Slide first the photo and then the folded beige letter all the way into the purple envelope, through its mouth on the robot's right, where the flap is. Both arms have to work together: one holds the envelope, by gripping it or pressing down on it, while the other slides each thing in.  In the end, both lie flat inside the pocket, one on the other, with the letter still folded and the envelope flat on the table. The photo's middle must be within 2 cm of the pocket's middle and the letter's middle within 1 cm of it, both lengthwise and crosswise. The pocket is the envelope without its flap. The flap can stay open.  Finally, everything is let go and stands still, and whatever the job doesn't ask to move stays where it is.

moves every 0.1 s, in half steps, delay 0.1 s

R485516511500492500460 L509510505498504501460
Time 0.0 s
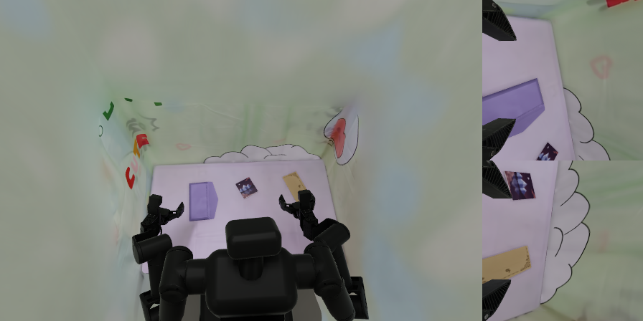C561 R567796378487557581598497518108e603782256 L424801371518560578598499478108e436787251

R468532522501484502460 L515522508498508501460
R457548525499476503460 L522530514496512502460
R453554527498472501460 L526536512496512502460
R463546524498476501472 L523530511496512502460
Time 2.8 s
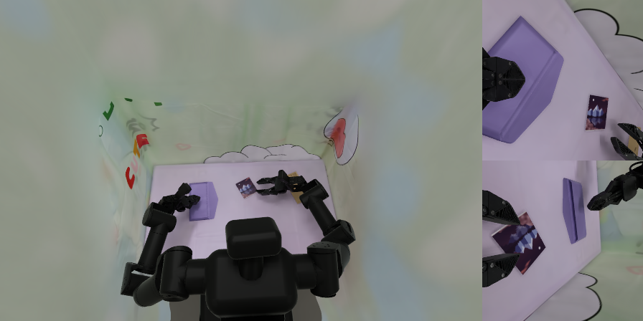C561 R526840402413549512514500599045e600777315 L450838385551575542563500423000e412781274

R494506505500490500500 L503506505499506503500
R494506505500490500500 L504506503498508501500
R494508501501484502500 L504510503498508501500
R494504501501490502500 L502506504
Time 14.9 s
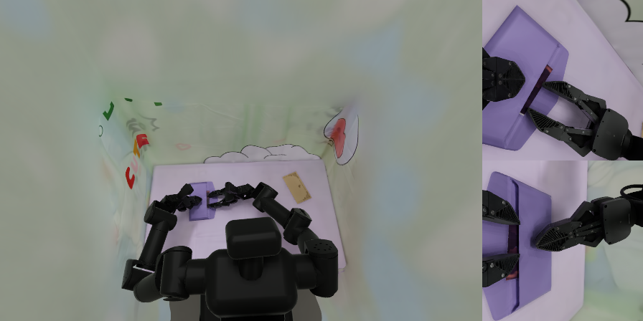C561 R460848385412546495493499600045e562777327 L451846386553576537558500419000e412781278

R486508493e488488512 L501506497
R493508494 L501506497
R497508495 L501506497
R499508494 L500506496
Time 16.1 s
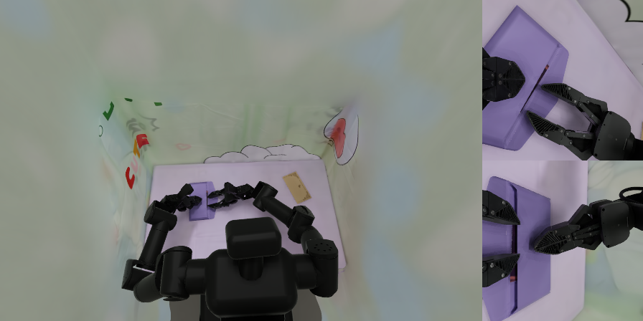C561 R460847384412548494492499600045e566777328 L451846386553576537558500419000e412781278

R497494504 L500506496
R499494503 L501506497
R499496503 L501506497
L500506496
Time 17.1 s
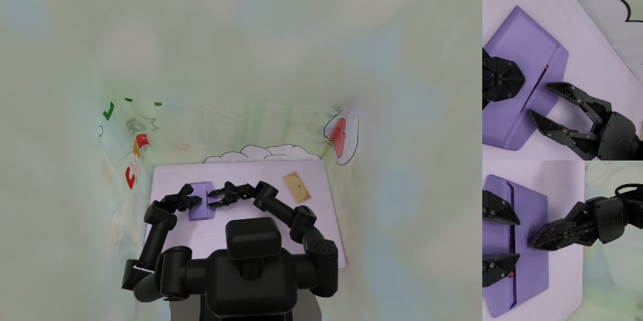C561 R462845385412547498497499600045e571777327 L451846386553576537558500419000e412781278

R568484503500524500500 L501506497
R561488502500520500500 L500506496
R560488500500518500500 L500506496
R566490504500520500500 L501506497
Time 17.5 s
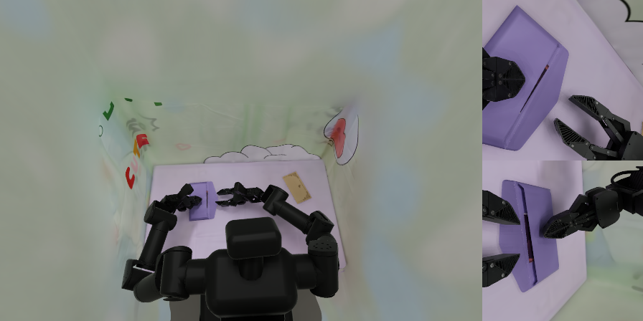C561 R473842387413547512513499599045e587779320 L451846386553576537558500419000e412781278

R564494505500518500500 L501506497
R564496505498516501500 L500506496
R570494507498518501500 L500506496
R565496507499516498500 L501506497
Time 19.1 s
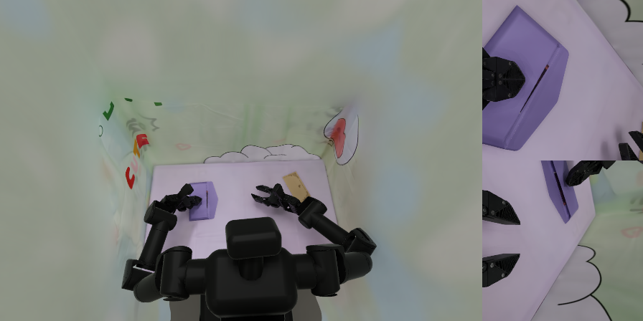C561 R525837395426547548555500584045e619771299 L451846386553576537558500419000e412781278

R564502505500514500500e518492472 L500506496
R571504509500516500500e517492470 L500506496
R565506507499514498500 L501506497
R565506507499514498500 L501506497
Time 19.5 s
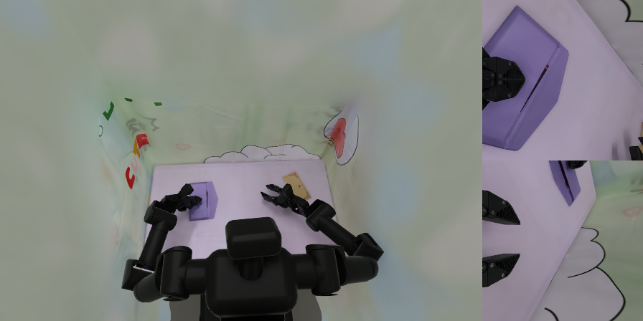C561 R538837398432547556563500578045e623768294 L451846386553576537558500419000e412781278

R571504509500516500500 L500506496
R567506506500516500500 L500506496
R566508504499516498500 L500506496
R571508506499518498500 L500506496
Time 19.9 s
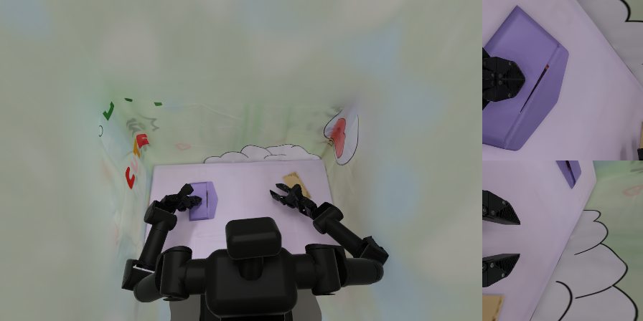C561 R551837400438547563571500570045e627765291 L451846386553576537558500419000e412781278

R565506507499516498500 L501506497
R567508506497516499500 L500506496
R570508507498520501500 L500506496
R567510506499518498500e504498480 L500506496
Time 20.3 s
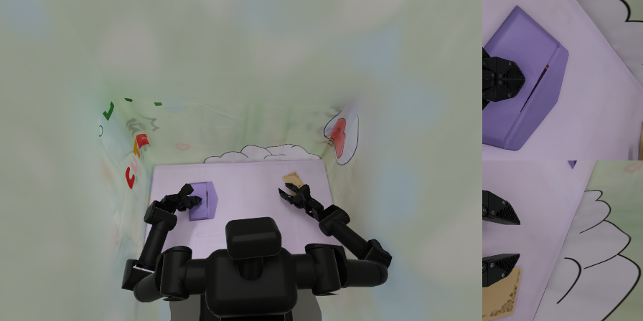C561 R564838402446547570579500561045e629763288 L451846386553576537558500419000e412781278

R555512503499516498500 L500506496
R546510505500516500500 L500506496
R537508503500516500500 L500506496
R529508501500512500500 L500506496
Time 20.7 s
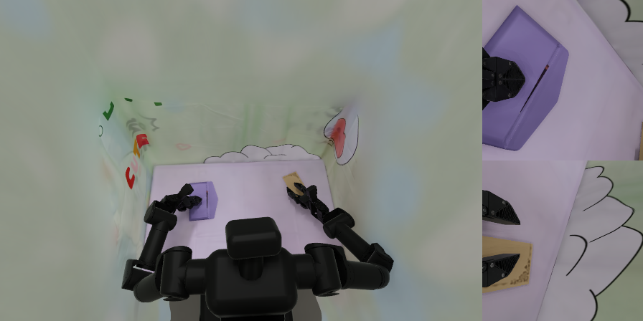C561 R576839403455548576586500551045e630762286 L451846386553576537558500419000e412781278

R521506499498508501500 L500506496
R520506499498508501500 L500506496
R515504499500508500500 L500506496
R513504500500506500500 L500506496
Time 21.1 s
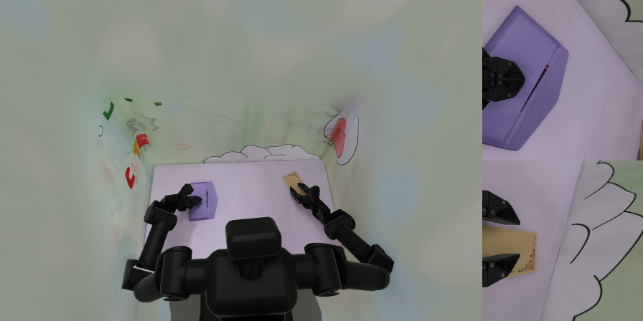C561 R580840404460548578589500545045e630762284 L451846386553576537558500419000e412781278

R511506499500506500500 L500506496
R513506500500508500500 L500506496
R513506498500508500500 L500506496
R506504499 L500506496
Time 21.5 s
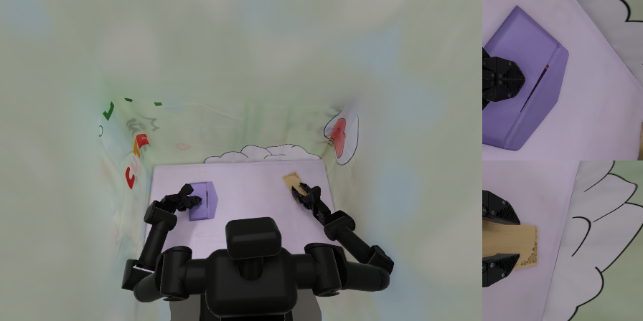C561 R583841404464548580591500541045e629763284 L451846386553576537558500419000e412781278

L500506496
L500506496
L500506496
L500506496
L500506496
L500506496
L500506496
R499508516 L500506496
R497516530 L500506496
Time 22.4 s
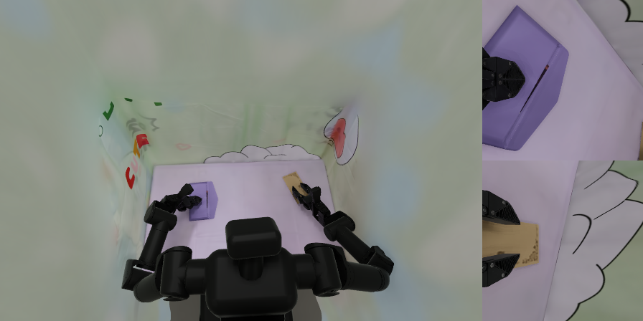C561 R584841405465548581592500540045e629763284 L451846386553576537558500419000e412781278

R493510528 L500506496
R493512519 L500506496
R495518513 L500506496
R494520510 L500506496
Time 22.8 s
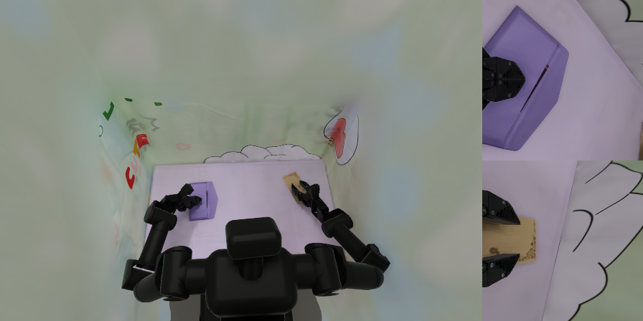C561 R583844409466548581592500539045e626767286 L451846386553576537558500419000e412781278

R494514510 L500506496
R495510509498498501500 L500506496
R495510504 L500506496
R498512501 L500506496
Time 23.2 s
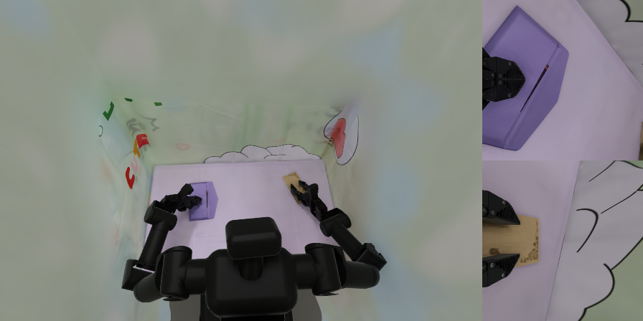C561 R583847411465548581592500540045e623769288 L451846386553576537558500419000e412781278

R496512495 L500506496
R497512495 L500506496
R499512494 L500506496
R499510494 L500506496
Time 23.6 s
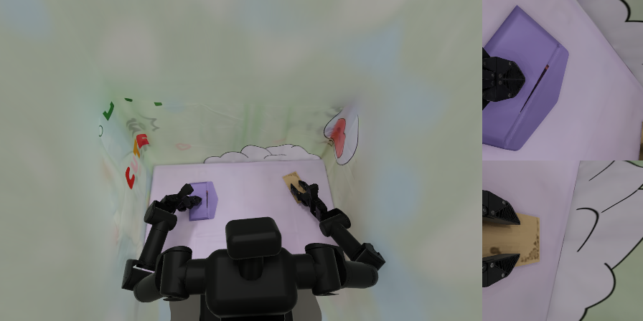C561 R583848411465547581592500540045e623770288 L451846386553576537558500419000e412781278

R498510492 L500506496
R498510492 L500506496
R498510492 L500506496
R498510492 L500506496
R498510492 L500506496
R498510492 L500506496
R489512492 L500506496
R481512489498502501500 L500506496
R464512486498504501500 L500506496
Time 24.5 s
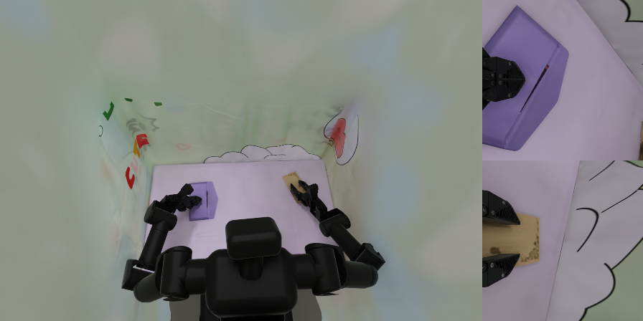C561 R583848411465547581592500539045e622771288 L451846386553576537558500419000e412781278

R451512481 L500506496
R437512479496504502500 L500506496
R432512479496506500500 L500506496
R424512476496504502500 L500506496
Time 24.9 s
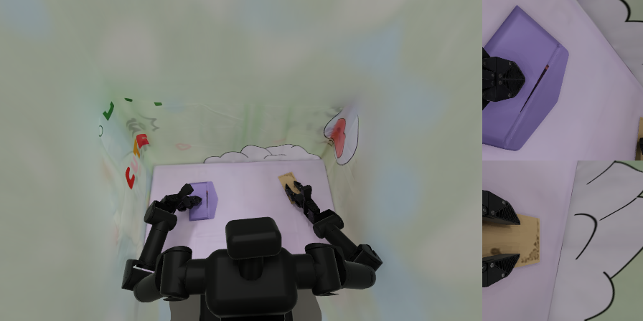C561 R574848410469547583594500535045e620773287 L451846386553576537558500419000e412781278

R427512477496504502500 L500506496
R429512476498506501500 L500506496
R427512477498504501500 L500506496
R426514475496504502500 L500506496
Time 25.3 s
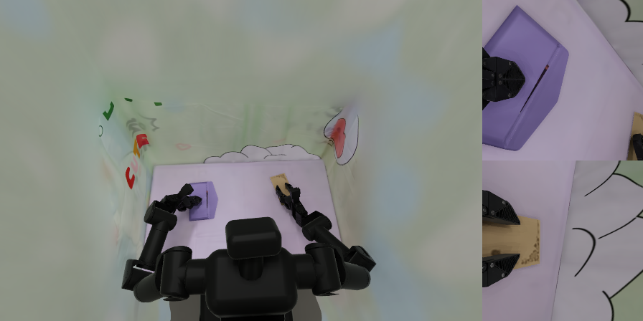C561 R562848408473546585595500530045e615777286 L451846386553576537558500419000e412781278

R430512478496506500500 L500506496
R427512477496504500500 L500506496
R425512478496504502500 L500506496
R428512479496504502500e451530490 L500506496
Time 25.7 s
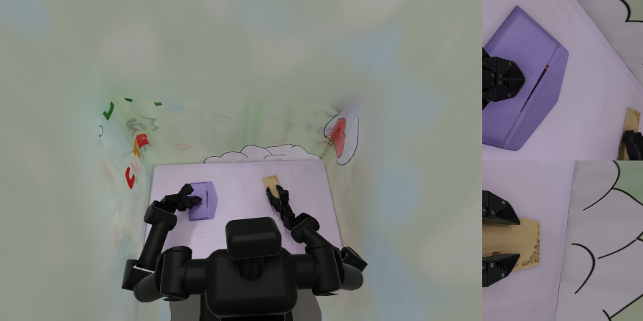C561 R549848405478546586597500525045e609782286 L451846386553576537558500419000e412781278

R427512477496504502500e448530489 L500506496
R432512479496506502500 L500506496
R432512479496506500500 L500506496
R428512479496506500500 L500506496
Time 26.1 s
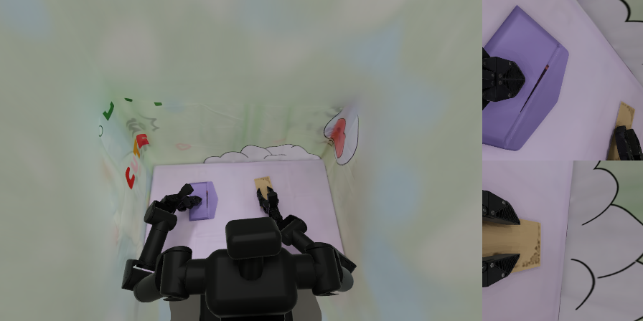C561 R537848403482546587598500521045e600787285 L451846386553576537558500419000e412781278

R428512479496504502500 L500506496
R429512481496504502500 L500506496
R433512481496506500500 L500506496
R429512481496506500500 L500506496
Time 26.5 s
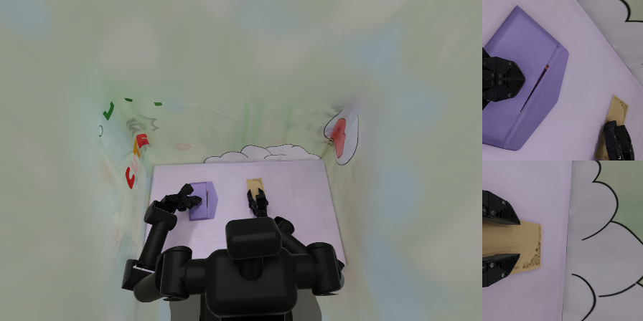C561 R524848401486546587599500516045e590791285 L451846386553576537558500419000e412781278

R429512481497504499500 L500506496
R431512480497504499500 L500506496
R431512482496506502500 L500506496
R430514482496506502500 L500506496
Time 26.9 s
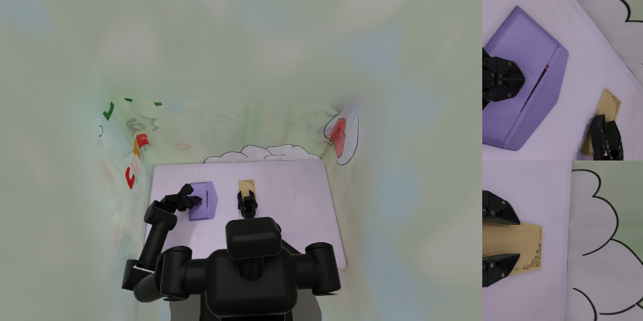C561 R511848398491546588599500511045e578793286 L451845386553576537558500419000e412781278

R431514482496506500500e451500528 L500506496
R431512480e456498532 L500506496
R432512483497500499500 L500506496
R456512486 L500506496
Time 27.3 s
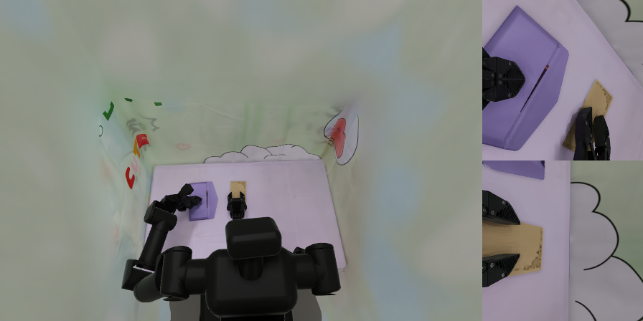C561 R498848396494547588600501506045e568793290 L451845386553576537558500419000e412781278

R465514488 L500506496
R471514490e486494531 L500506496
R468512489e489492536 L500506496
R473512491 L500506496
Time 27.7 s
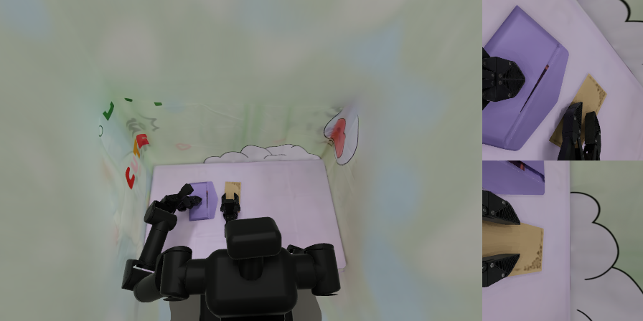C561 R491848395495547588600501505045e562793293 L451846386553576537558500419000e412781278

R482512491 L500506496
R484512490 L500506496
R485514492e493494523 L500506496
R485514492e494492529 L500506496
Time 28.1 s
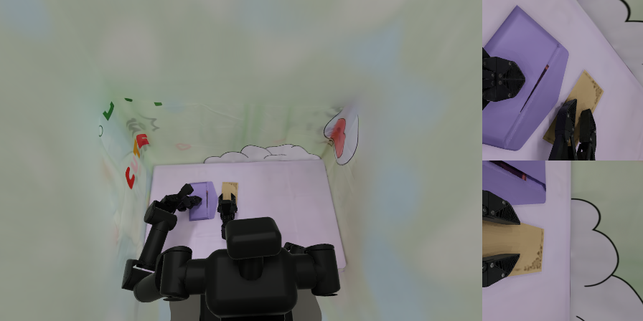C561 R487848394495547588600501505045e561792295 L451846386553576537558500419000e412781278

R486512493 L500506496
R490512494 L500506496
R495512494 L500506496
R499512494e499496512 L500506496
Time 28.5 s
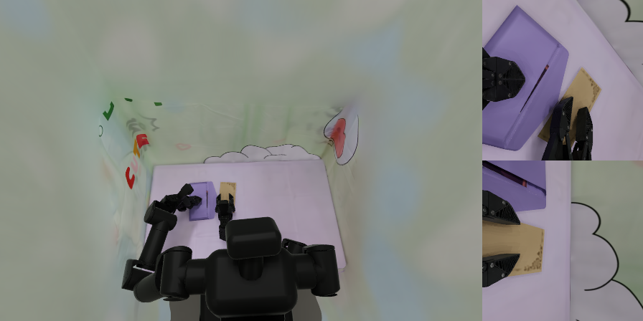C561 R485848394495546588600501506045e560791299 L451846386553576537558500419000e412781278

R501512493e500498509 L500506496
R503512496 L500506496
R505512496 L500506496
R505514496 L500506496
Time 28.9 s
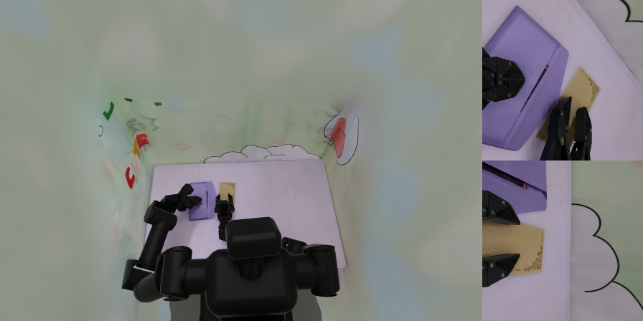C561 R484848394494547588600501506045e560791300 L451845386553576537558500419000e412781278

R505512496 L500506496
R505512496 L500506496
R503504496 L500506496
R500496500 L500506496
R500494500497490499540 L500506496
R501494502500478500540 L500506496
R507492506503470501533e575492531 L500506496
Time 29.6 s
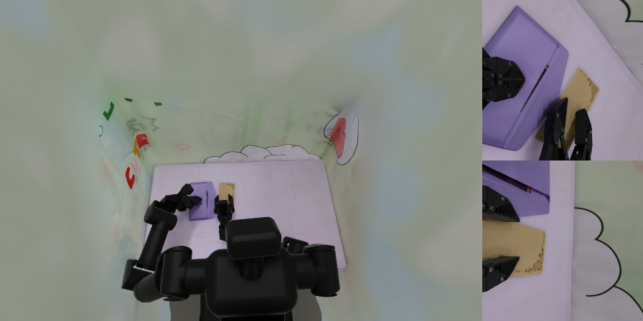C561 R483848392490549587599500512062e563791301 L451845386553576537558500419000e412781278

R509488505503468501515e582486537 L500506496
R512486506503466501505 L500506496
R511486504503466501500 L500506496
R517490503503466501500 L500506496
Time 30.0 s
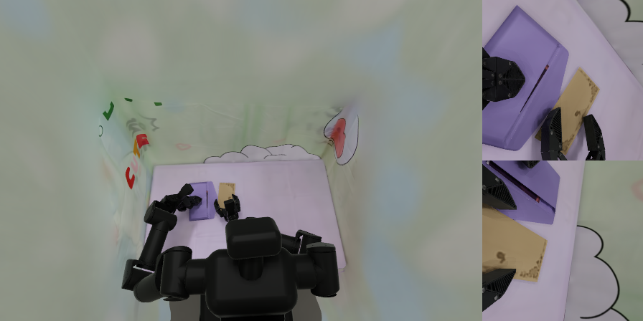C561 R484847391469549582594501535086e578788306 L451845386553576537558500419000e412781278

R518490500503466501500 L500506496
R522492500503466501500 L500506496
R520490499503466501500 L500506496
R523490502503466501500 L500506496
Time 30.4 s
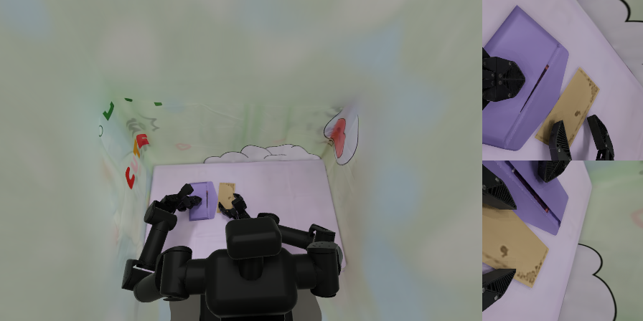C561 R486847389449548571582502558086e591784310 L451845386553576537558500419000e412781278

R523490502503466501500 L500506496
R525492501504466498500 L500506496
R524492500504466500500 L500506496
R525492501503466501500 L500506496
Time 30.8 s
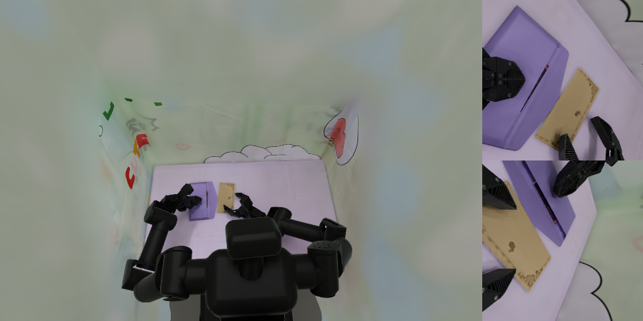C561 R489847387432547556564502577086e601778314 L451846386553576537558500419000e412781278

R528496502502468499500 L500506496
R526494503503468501500e518482509 L500506496
R522496500503466501500e511486508 L500506496
R524498504503468501500 L500506496
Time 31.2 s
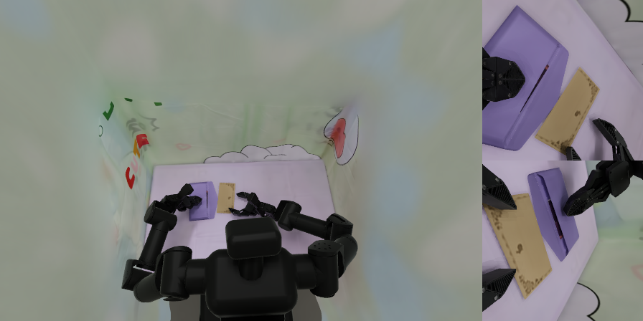C561 R493847384420547537542502591086e605773316 L451845386553576537558500419000e412781278

R521496508503468501500 L500506496
R519498507504468500500 L500506496
R515498504504466500500 L500506496
R510498502503466501500 L500506496
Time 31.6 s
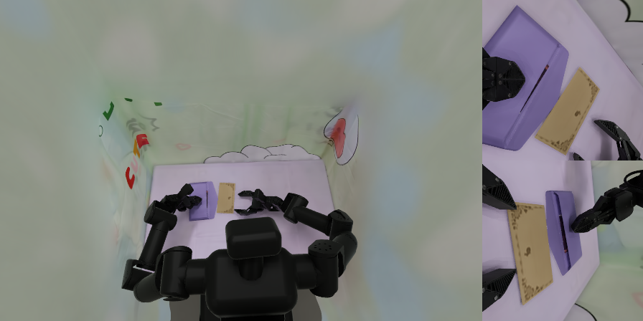C561 R497848382413547516519502598086e604771320 L451845386553576537558500419000e412781278

R507498506503466501500 L500506496
R503500505503468501500 L500506496
R502500508503472501500 L500506496
R497506508503486501500 L500506496
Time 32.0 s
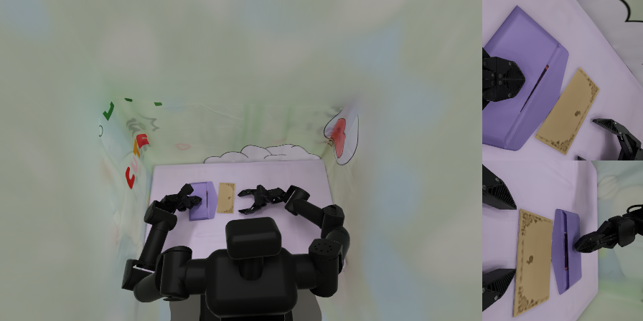C561 R499849381412546495495501600086e597772325 L451845386553576537558500419000e412781278

R491510509 L500506496
R487506502 L500506496
R488504497 L500506496
R485504496 L500506496
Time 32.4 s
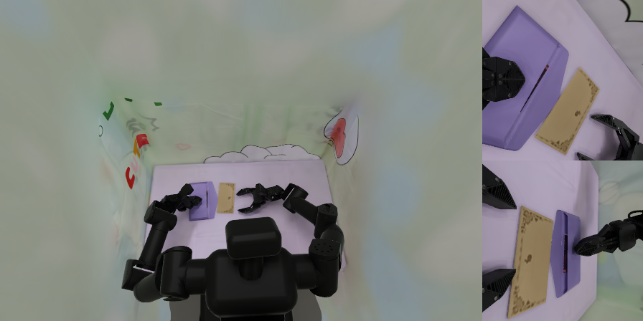C561 R497850382411546492491500600087e591773327 L451845386553576537558500419000e412781278

R482504495 L500506496
R477504493 L500506496
R477504493 L500506496
R477504493 L500506496
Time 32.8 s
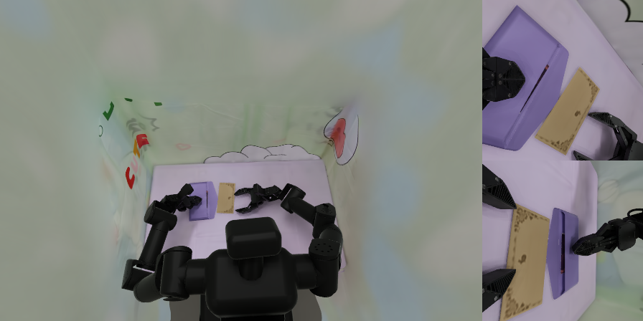C561 R493850382411545493492500600087e590773327 L451845386553576537558500419000e412781278

R486504493 L500506496
R488504494 L500506496
R489504496 L500506496
R487504495 L500506496
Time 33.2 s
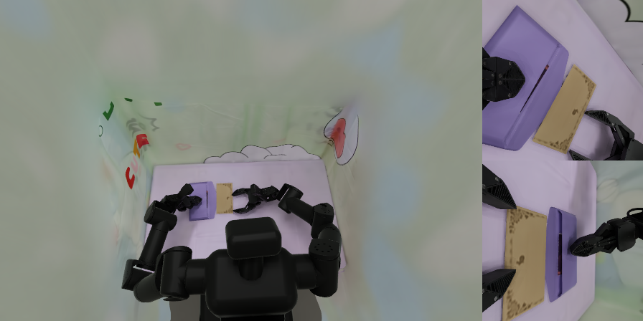C561 R490850382411545493492500600087e588773328 L451845386553576537558500419000e412781278

R487504495 L500506496
R487504495 L500506496
R491504495 L500506496
R496504495 L500506496
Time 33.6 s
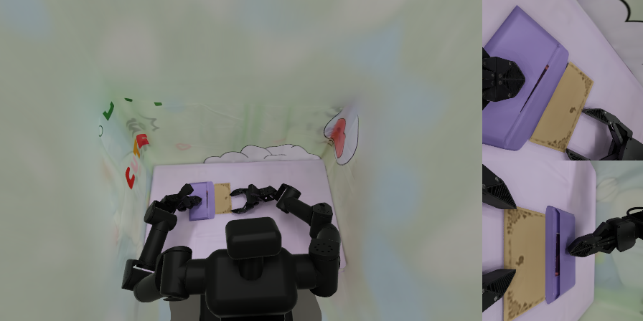C561 R488850381411545493492500600087e587773328 L451845386553576537558500419000e412781278

R501504497 L500506496
R501504497 L500506496
R501504497 L500506496
R501504497 L500506496
R501504497 L500506496
R501504497 L500506496
R491504495 L500506496
R482504495 L500506496
R471504494 L500506496
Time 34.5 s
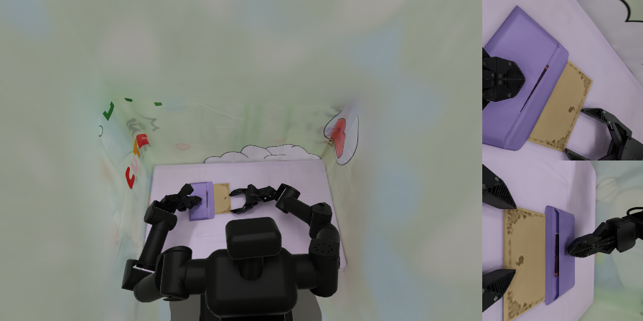C561 R487850381411546493492500600087e586774328 L451845386553576537558500419000e412781278

R468504493 L500506496
R466504494 L500506496
R468504493 L500506496
R468504493 L500506496
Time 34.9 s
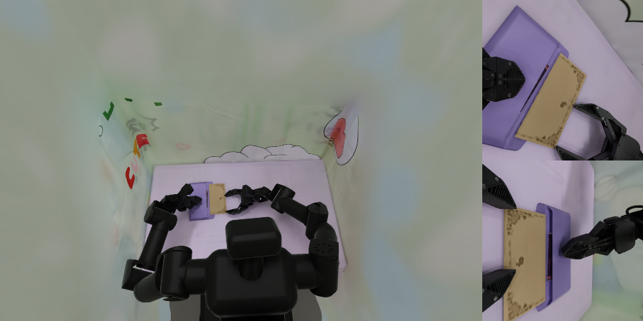C561 R480850380411545493492500600087e582774329 L451845386553576537558500419000e412781278

R468504493 L500506496
R466504494 L500506496
R466504494 L500506496
R467504496 L500506496
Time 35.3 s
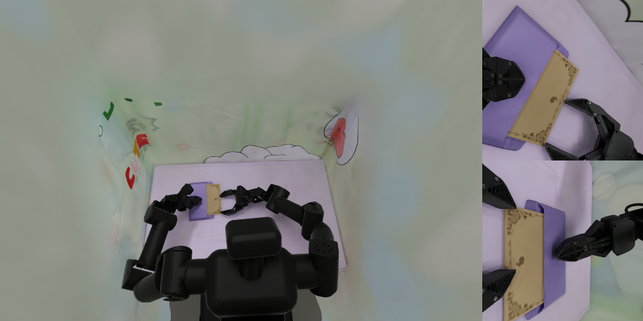C561 R473850380411545492492500600088e578775329 L451845386553576537558500419000e412781278

R469502495 L500506496
R469502495 L500506496
R469502495 L500506496
R463502491 L500506496
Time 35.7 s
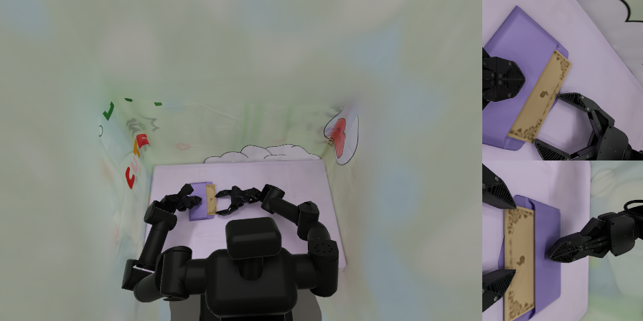C561 R467850380411546493492500600088e574775330 L451846386553576537558500419000e412781278

R462504489 L501506497
R465504492 L501506497
R468504493 L500506496
R480504494 L500506496
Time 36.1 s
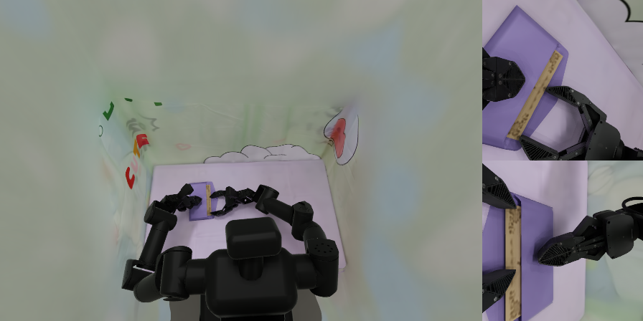C561 R460850378411545493492500600088e568775330 L451846386553576538558500419000e412781278

R487504495 L501506497
R486504498 L501506497
R488504497 L500506496
R491504495 L500506496
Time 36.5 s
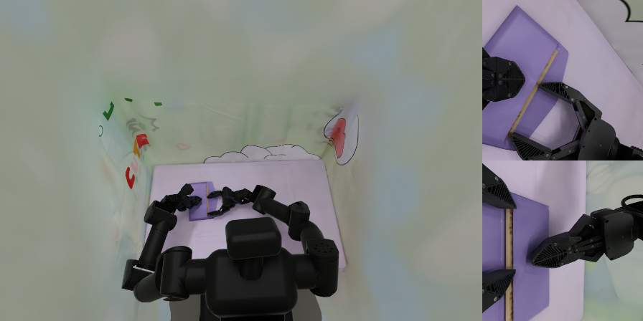C561 R457850378411546492492500600088e565775330 L451846386553576538558500419000e412781278

R496504497 L501506497
R498504496 L501506497
R507492497 L500506496
R519480498 L500506496
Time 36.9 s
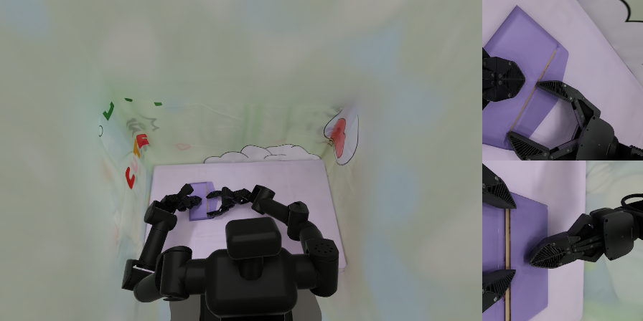C561 R456850378411546492492500600088e565775330 L451846386553576538558500419000e412781278

R516482501 L501506497
R506484508 L501506497
R498490505 L500506496
R499492507 L500506496
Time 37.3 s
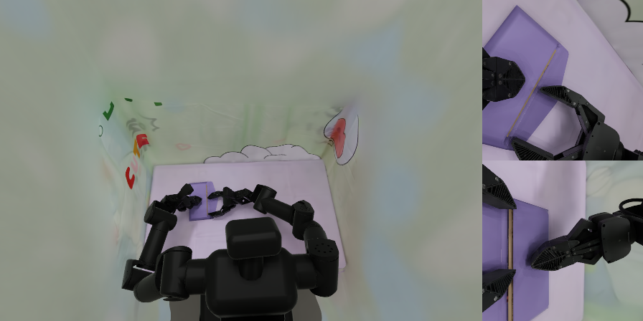C561 R458848377412547492491501600087e569774330 L451846386553576538558500419000e412781278

R499492507 L500506496
R499492507 L501506497
R500494504 L501506497
R500496504 L500506496
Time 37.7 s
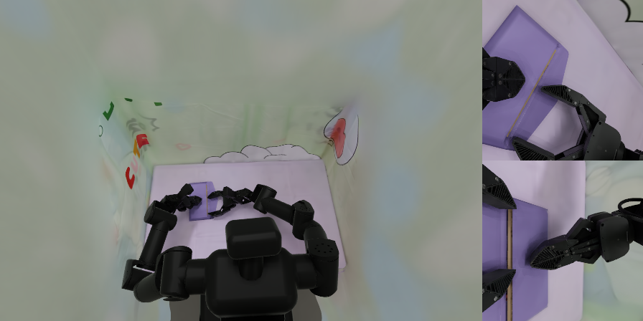C561 R458848377412546492491500600087e569774331 L451846386553576538558500419000e412781278

R499496503 L500506496
L500506496
L500506496
L501506497
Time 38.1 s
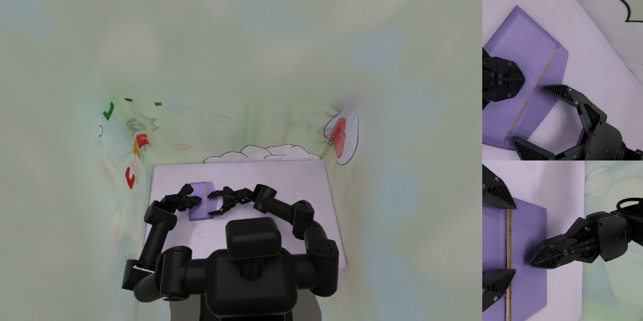C561 R458847377412546492491500600087e571774331 L451846386553576538558500419000e412781278

L501506497
R510480498 L499500498
R517460494 L500496500
R535438490500500500521 L494476496
R543424484500500500521 L488456494
R551422482501500502517 L477432489503502501540
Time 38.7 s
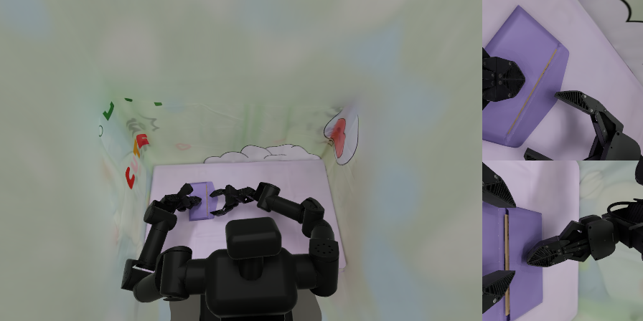C561 R463839376412546492492501600095e581772332 L450843385553577537558499419000e411780277

R549426481501498502508 L472420482502502499540
R535454485 L473434484502502499540
R517474494 L480454490503500501540
R508490494 L485468492501500502540
